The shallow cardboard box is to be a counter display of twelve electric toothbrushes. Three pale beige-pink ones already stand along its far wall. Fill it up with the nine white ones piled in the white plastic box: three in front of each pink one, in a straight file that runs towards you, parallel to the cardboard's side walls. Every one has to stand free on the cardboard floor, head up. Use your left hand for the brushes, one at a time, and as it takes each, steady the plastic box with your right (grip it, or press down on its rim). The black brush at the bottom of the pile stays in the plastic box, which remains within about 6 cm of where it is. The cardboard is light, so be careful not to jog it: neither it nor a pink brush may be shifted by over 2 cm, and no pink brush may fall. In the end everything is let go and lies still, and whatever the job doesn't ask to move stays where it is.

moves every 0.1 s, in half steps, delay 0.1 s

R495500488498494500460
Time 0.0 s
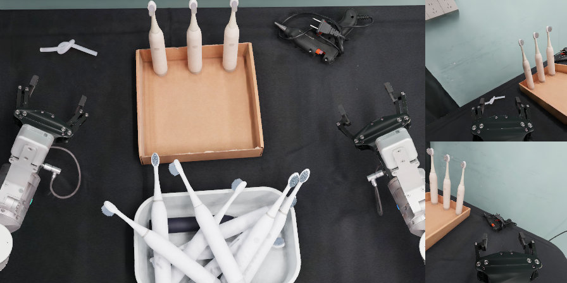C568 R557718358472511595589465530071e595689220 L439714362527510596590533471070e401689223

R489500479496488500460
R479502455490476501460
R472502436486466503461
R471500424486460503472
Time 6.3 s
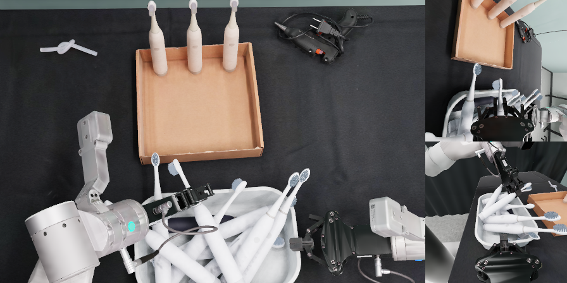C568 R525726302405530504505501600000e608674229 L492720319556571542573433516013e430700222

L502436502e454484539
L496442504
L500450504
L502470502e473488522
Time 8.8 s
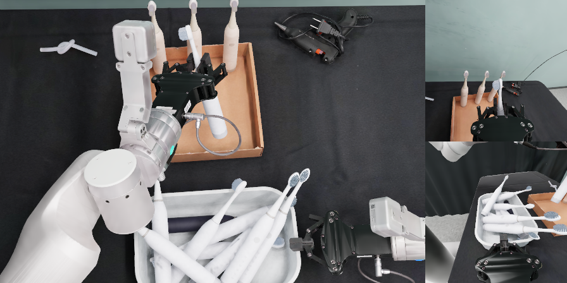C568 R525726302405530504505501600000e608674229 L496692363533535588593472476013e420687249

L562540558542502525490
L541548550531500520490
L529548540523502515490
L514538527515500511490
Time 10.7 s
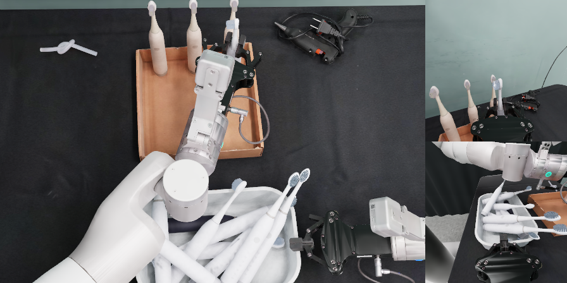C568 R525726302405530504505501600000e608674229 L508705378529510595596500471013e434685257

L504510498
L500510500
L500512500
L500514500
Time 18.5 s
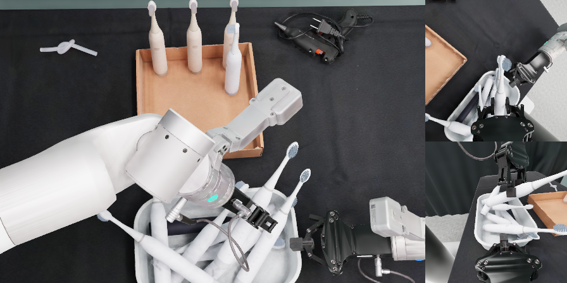C568 R525726302405530504505501600000e608674229 L511707312540591506570474433024e412640277

L458460597530480494490
L460474595530478492490
L464484592532476492490
L469506582534474492490
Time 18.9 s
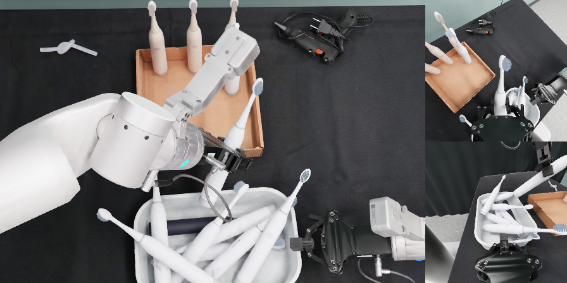C568 R525726302405530504505501600000e608674229 L503701333541585533579485440024e406639274

L473518580538472492490
L473532574536472492490
L472538572536474492490
L471538574536472492490
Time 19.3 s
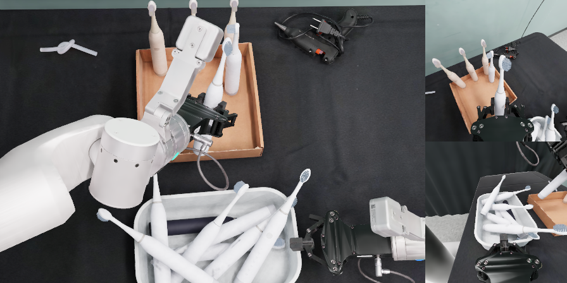C568 R525726302405530504505501600000e608674229 L497703351536568564589495455024e404645271

L473540574536472492490
L480544567534474494490e540566495
L482548563532474494490e552568497
L493552551526478492490
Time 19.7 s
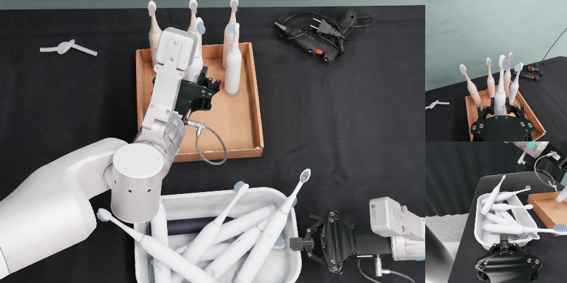C568 R525726302405530504505501600000e608674229 L491709367524545586596500473024e409656271

L501554540520482497490
L505542524514488497490
L507530514508494498490
L502516508
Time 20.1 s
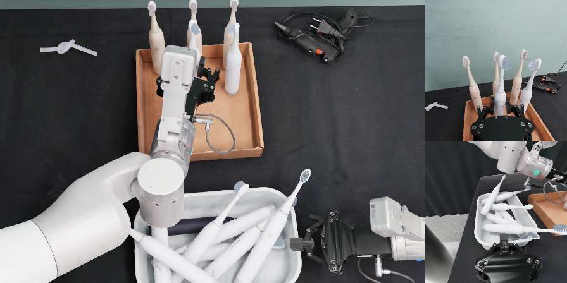C568 R525726302405530504505501600000e608674229 L491717375515532594599499484024e420665270

L502506502
hold
hold
hold
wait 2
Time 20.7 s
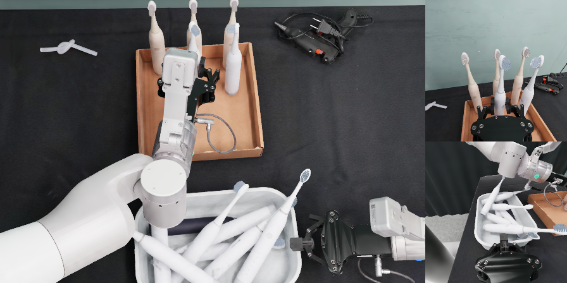C568 R525726302405530504505501600000e608674229 L491718376514531594599499485024e421666270

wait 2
L504502498
L508502494
L506508494500500498490
L506510496
L502514498
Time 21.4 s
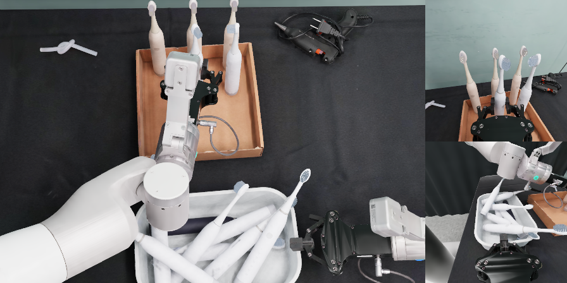C568 R525726302405530504505501600000e608674229 L492719375515531594599498485024e422667270

L500512500
L500514500
L500500500
L500500500500500500490
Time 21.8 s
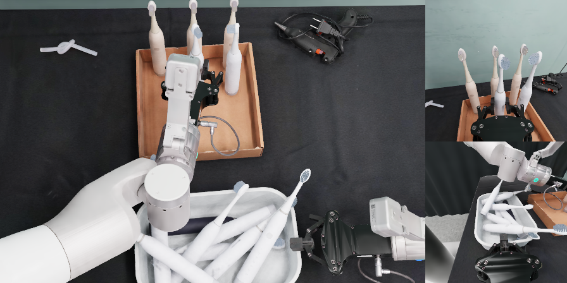C568 R525726302405530504505501600000e608674229 L492720375515530594599498485024e423668270

hold
hold
hold
hold
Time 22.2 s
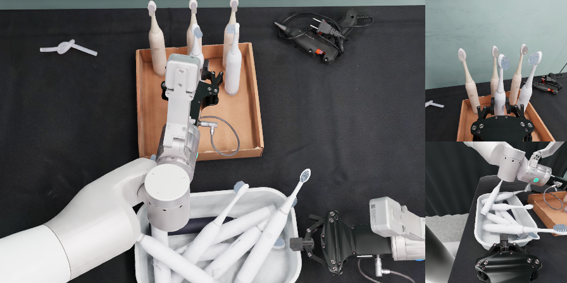C568 R525726302405530504505501600000e608674229 L492720375515530594599498485024e423668270

L500502500500500500515
L500502500500500500515
L500502500500500500512
hold
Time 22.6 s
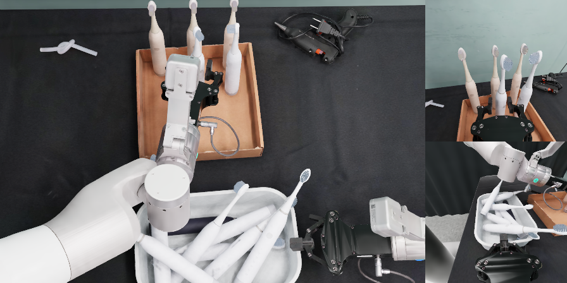C568 R525726302405530504505501600000e608674229 L492720375515530594599498485036e423668270

hold
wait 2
L497496490
L497492482
L496486462
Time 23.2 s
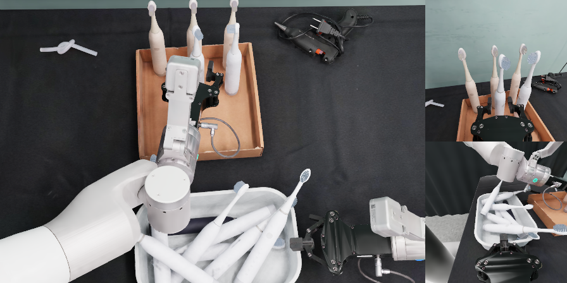C568 R525726302405530504505501600000e608674229 L492720374515530594599498485037e422667270

L497480446498502500500
L513478425492510502500
L527474414488514505500
L542468405484516503500
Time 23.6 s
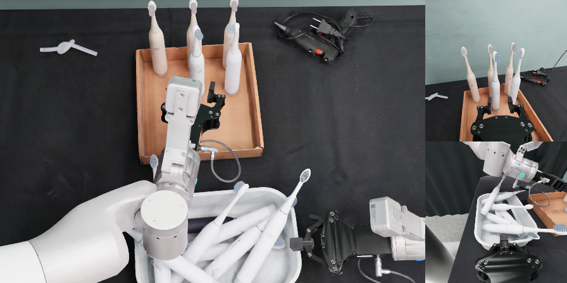C568 R525726302405530504505501600000e608674229 L493716361518533593598499482037e415666268

L550466401482518503500
L554464400482518505500e479496491
L554466400482518505500e488502493
L556474400480520503500
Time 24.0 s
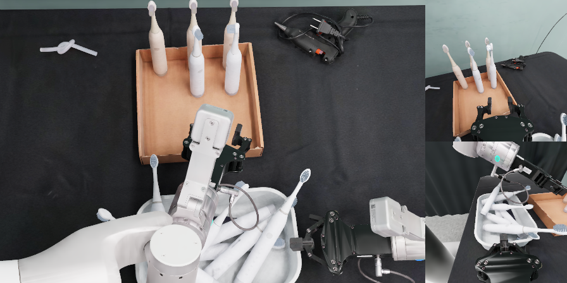C568 R525726302405530504505501600000e608674229 L504711341527546585595500470037e410663267

L554478402480522503500
L551496417476526505489
L553516425470530508489
L545524443473528510493
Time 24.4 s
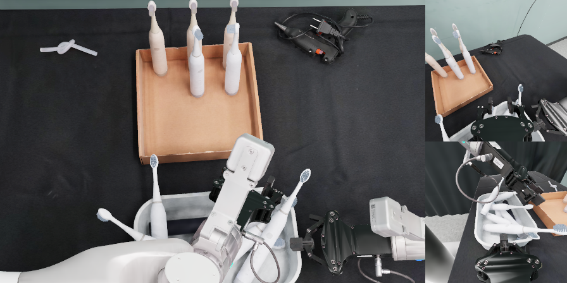C568 R525726302405530504505501600000e608674229 L514711321538562569589497454031e410662268

L541526455476526507500
L524520474482518505500e512502505
L515512485490510505500e510504501
L508506494494504502500
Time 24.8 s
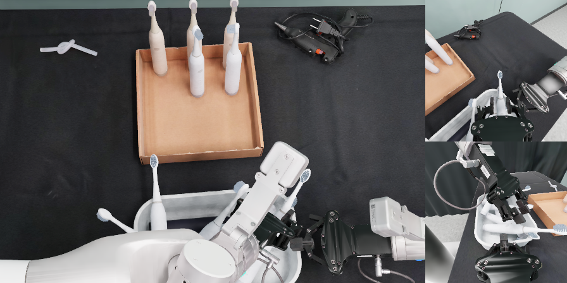C568 R525726302405530504505501600000e608674229 L521716312544574551580493441027e413661270

L504502498
hold
L500496502
L500496502
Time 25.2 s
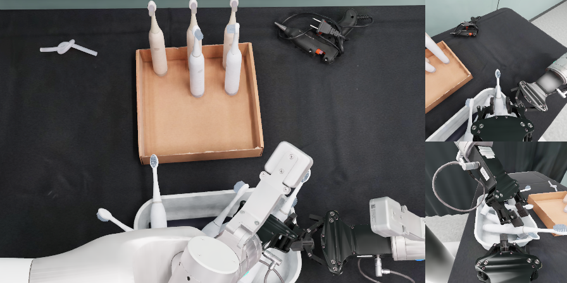C568 R525726302405530504505501600000e608674229 L522717312544575549580492440027e414661270

hold
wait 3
L502506504502500500500
L506512506
L511524509504498502500
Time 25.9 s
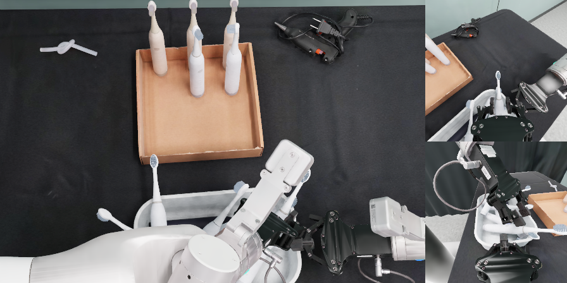C568 R525726302405530504505501600000e608674229 L523717313544575550579493440027e414661270

L515532513504498504500
L515532513
L513528515
L509522511
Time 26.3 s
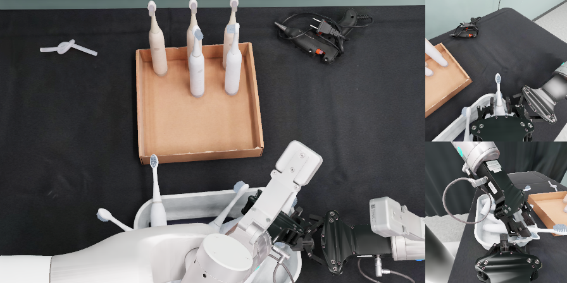C568 R525726302405530504505501600000e608674229 L525722316543574551580495440027e418663271

L506516506
L504508502500500500472
L502504500502500500472
L500504500500500500484
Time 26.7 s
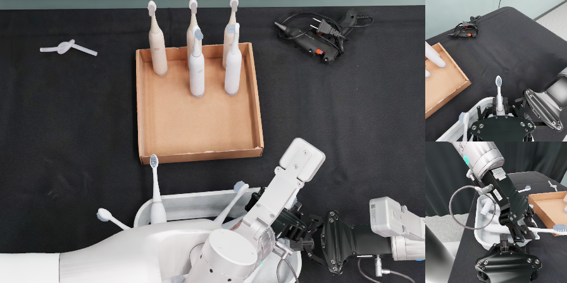C568 R525726302405530504505501600000e608674229 L527724317543574552580495440014e420664271

L500504498500500500488
L500504498500500500488
L500504498500500500488
L500494498
L500484498
L500462498
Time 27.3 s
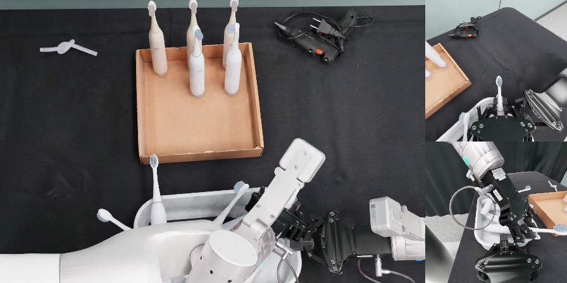C568 R525726302405530504505501600000e608674229 L527724317543574552580495440013e420663271

L500442504
L500426506
L500416506
L500426506
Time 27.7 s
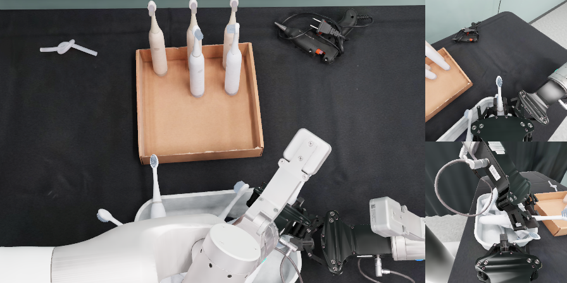C568 R525726302405530504505501600000e608674229 L526713316542575551580495440013e419660273

L500442506e498492504
L500470504e500500500
L502488502
hold
